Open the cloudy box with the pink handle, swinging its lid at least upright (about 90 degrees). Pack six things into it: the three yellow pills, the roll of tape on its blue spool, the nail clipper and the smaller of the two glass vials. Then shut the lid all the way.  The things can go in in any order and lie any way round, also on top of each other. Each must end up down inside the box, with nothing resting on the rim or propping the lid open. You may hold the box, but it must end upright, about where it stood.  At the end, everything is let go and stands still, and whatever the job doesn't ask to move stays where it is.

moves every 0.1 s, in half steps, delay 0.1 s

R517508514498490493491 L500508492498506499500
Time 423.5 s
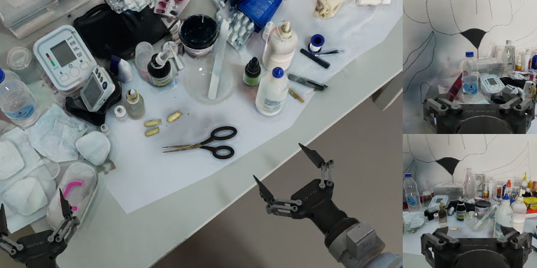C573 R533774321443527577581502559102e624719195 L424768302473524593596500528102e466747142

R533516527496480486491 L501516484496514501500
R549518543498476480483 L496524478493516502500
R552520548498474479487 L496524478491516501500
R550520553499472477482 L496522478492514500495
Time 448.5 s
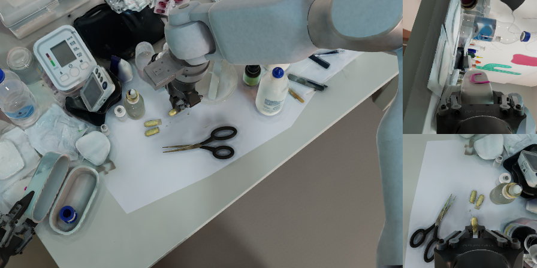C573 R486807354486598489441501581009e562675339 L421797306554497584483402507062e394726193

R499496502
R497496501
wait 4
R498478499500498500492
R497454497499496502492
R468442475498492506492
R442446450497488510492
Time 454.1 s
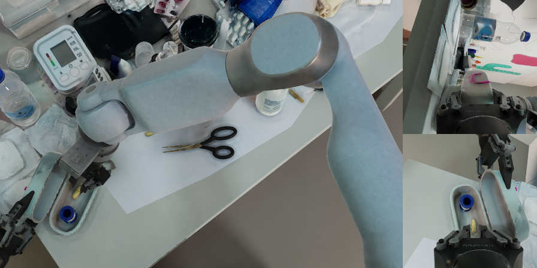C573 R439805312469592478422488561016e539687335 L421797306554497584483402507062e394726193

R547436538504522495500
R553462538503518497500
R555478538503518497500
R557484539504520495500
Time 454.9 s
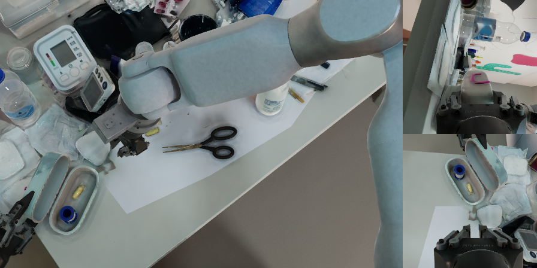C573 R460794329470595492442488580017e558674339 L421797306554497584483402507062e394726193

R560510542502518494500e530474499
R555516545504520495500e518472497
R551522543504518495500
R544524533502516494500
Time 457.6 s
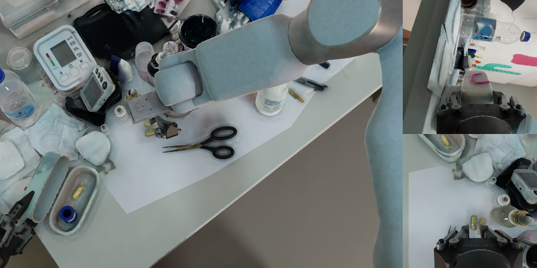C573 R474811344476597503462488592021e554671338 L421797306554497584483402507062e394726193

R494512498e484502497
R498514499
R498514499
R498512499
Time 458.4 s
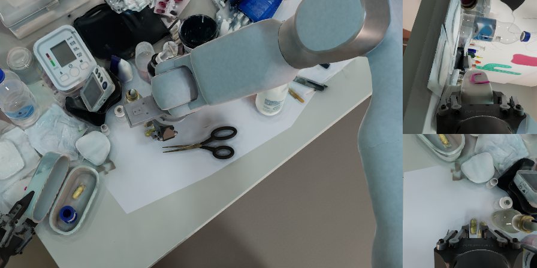C573 R473814344476597503462487591021e551673337 L421797306554497584483402507062e394726193

R502510501
R503510499
R500500500
hold
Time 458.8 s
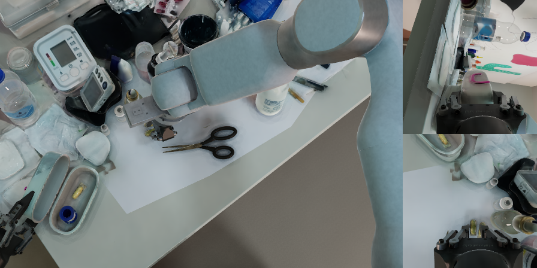C573 R472815344476597503462487591021e551674337 L421797306554497584483402507062e394726193

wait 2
R502506501500500500496
R502508501
R502508501500500500480
R502508501500500500481
R503506499500500500490
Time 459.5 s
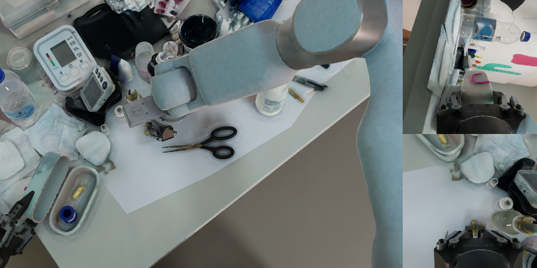C573 R472815344476597503462487591009e551674337 L421797306554497584483402507062e394726193

R503502499500500500492
R503502499500500500492
R503502499500500500492
R505492497
R507480498
R511460499
R514446496
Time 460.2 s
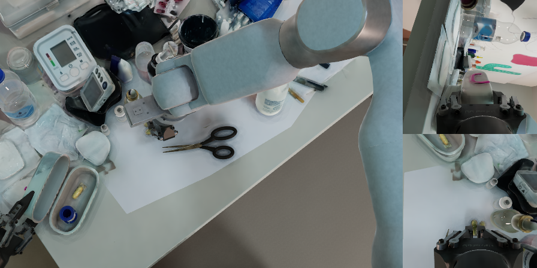C573 R473812344476597503461487591009e552672337 L421797306554497584483402507062e394726193

R508464496
R501488496
R502500494
R503500497
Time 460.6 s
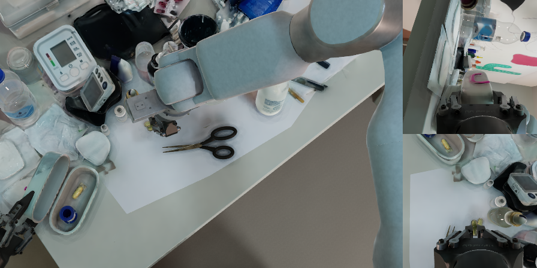C573 R474807344476597504461487591009e554667337 L421797306554497584483402507062e394726193

hold
hold
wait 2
R501478496498494499491
R503456490497488501491
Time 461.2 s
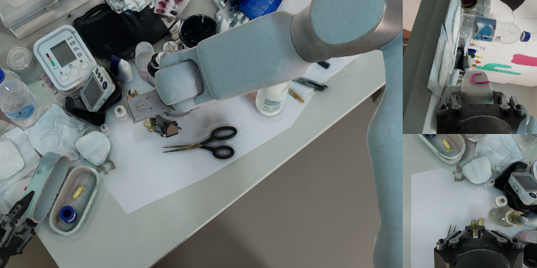C573 R475806342476597502460489591009e554665337 L421797306554497584483402507062e394726193

R475442473497478503491
R453446450492468504491
R438462445494466505491
R440480456497472503491
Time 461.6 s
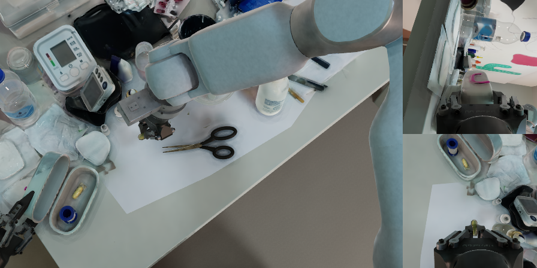C573 R468795334474596493443491582009e552661335 L421797306554497584483402507062e394726193

R446490458495476503491e475522500
R445496460495476503492e480536504
R442502457494478505491
R440502456494478505491
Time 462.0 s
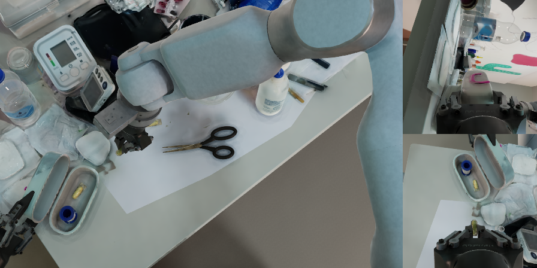C573 R458794326475596485431493572009e547663334 L421797306554497584483402507062e394726193

R442508457495476503491
R442512459495474503491e465554499
R445514460495476503491e472564502
R447528460492478504491
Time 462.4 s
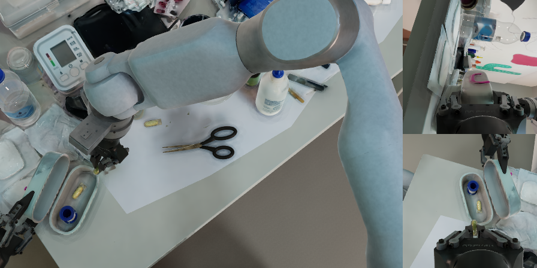C573 R446796316477594476418495557009e537672333 L421797306554497584483402507062e394726193

R456538467494478505491
R468540475497482503491e471560491
R478532485497486501491e485554495
R483526488496494501491
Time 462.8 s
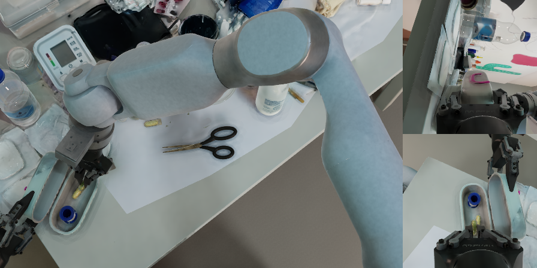C573 R440803310479593469411495545009e531682332 L421797306554497584483402507062e394726193

R490526497
R497524501499498502491
R498522499
R499520502500498500491e502528501
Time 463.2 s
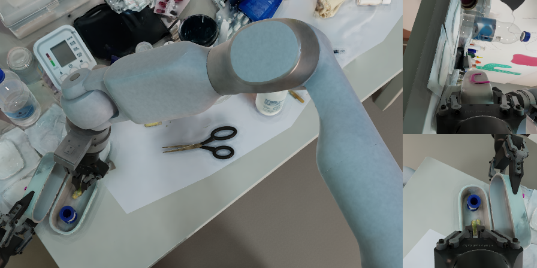C573 R439807309479592468410495544009e530687331 L421797306554497584483402507062e394726193

R498518499e502528501
R497514497
R497514501500498500491
R497512501
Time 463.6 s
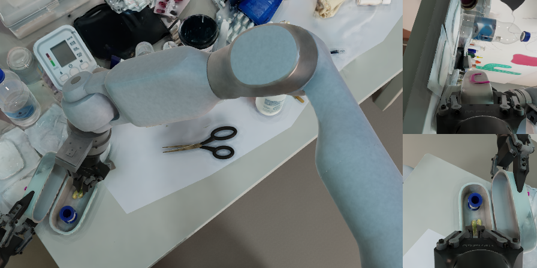C573 R439810309480592468410495543009e530691331 L421797306554497584483402507062e394726193

R500508500
R500504500
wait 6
R500500500500500500514
R500500500500500500507
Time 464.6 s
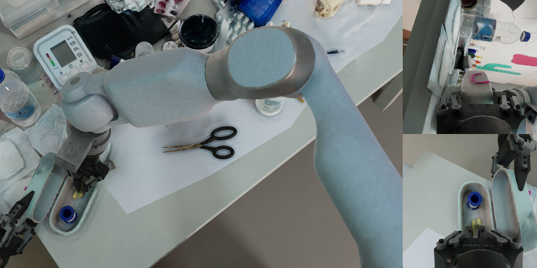C573 R438811309480592468409495542009e529692331 L421797306554497584483402507062e394726193

R500500500500500500505
hold
hold
hold
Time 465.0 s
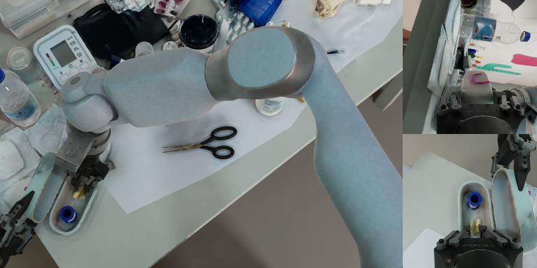C573 R438811309480592468409495542016e530691331 L421797306554497584483402507062e394726193

R504478501
R503456503
R508438515502512501500
R514434521500524500500
R531446529498528499500
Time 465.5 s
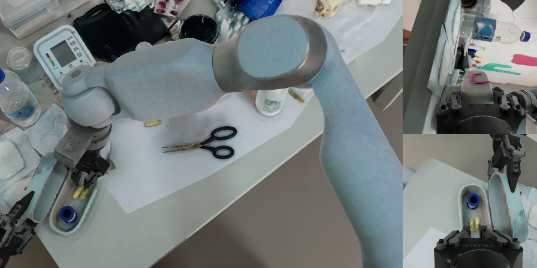C573 R440803311479593469412495547016e534686333 L421797306554497584483402507062e394726193

R541458538498528499500e572482525
R549472543499528497500e574490523
R548478542498528499500
R549484543498526499500
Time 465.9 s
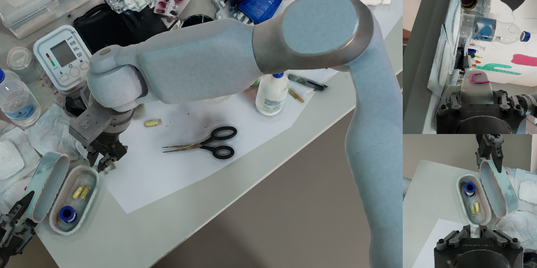C573 R449796319474593474424497565016e547682337 L421797306554497584483402507062e394726193

R551488545498526499500
R550492547498528499500
R550494547499528497500e553478504
R550498547499528497505e546474502
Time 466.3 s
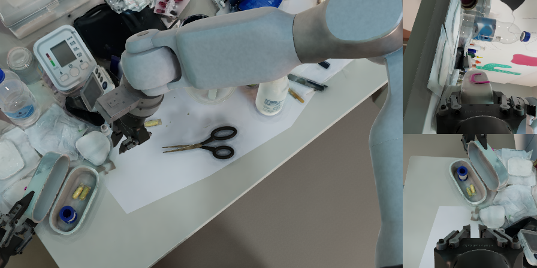C573 R459795329470593478438499579016e561680340 L421797306554497584483402507062e394726193

R553502550501528498505
R555510551501528498500
R552512548499528497500e539488497
R549520545499528497500e528486498
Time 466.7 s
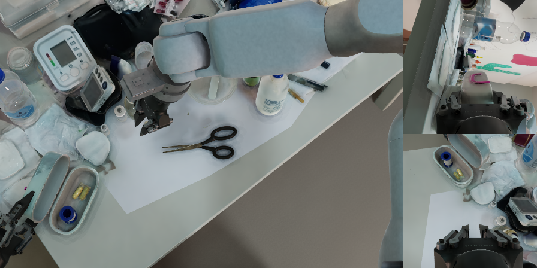C573 R470796339468593484456500590020e570678340 L421797306554497584483402507062e394726193

R543522545501524498500
R529516528499516497500
R516524516499514497500
R506528514500514500500e483494501
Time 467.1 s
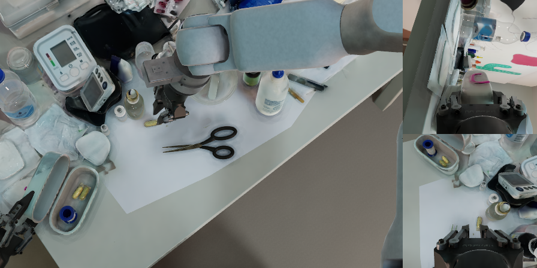C573 R477800346467594489471501596020e574677340 L421797306554497584483402507062e394726193

R505528510498512499500e477488501
R504520514501506498500
R500516513502506501500
R502516507500506500500
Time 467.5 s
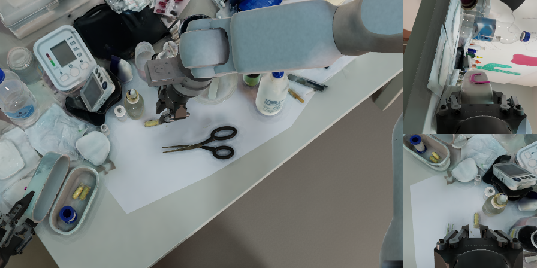C573 R477805348467594491476501597020e571677340 L421797306554497584483402507062e394726193

R503514503498506499500e481490500
R501512509500506500500e477484499
R503510511503504499500
R502508507
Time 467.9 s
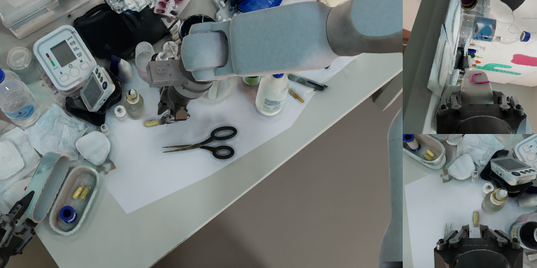C573 R478808349467594491480502598020e569677340 L421797306554497584483402507062e394726193

R499504504
Re490492499
Re492492500
R501498504
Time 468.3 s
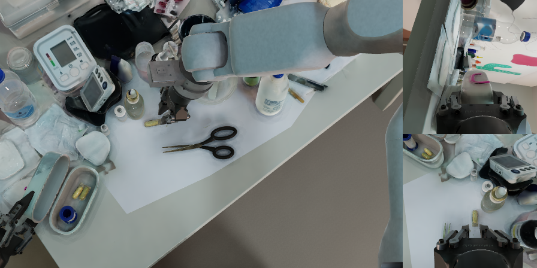C573 R478809349467594491481502598020e568677340 L421797306554497584483402507062e394726193

R499498504
R499498504
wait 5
R496504499500502500500
R492508500500504500500
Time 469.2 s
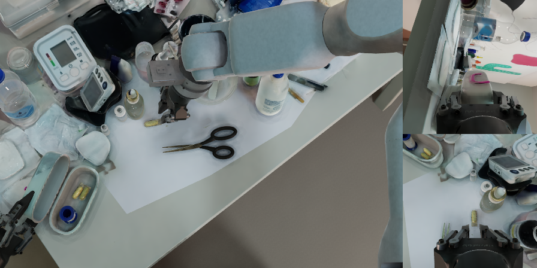C573 R478809350467594492481502598020e567676340 L421797306554497584483402507062e394726193

R491512495
R490512493498502499500e473496498
R489512495498504499500e471494499
R494510500
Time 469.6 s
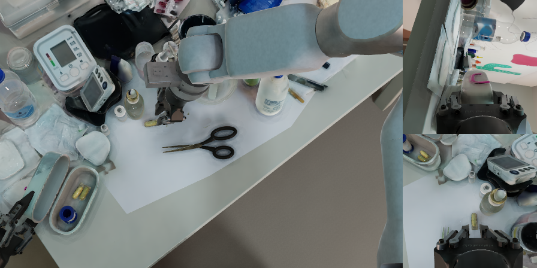C573 R475811349466594492485502599020e564677340 L421797306554497584483402507062e394726193

R496512499
R497516497
R497516495
R497512495e482498498
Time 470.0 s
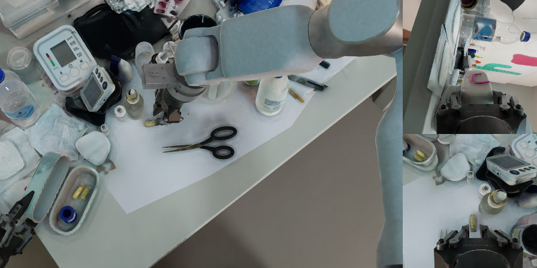C573 R475813350466594493485502599020e562677339 L421797306554497584483402507062e394726193

R497510495e482494498
R500508500
R500508500
R499510497
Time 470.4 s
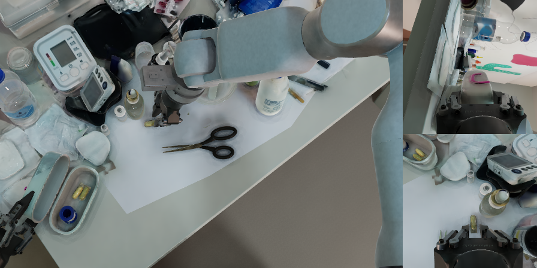C573 R474814349466594493485502599020e560677339 L421797306554497584483402507062e394726193

R499512496
R501510496
R500500500
hold
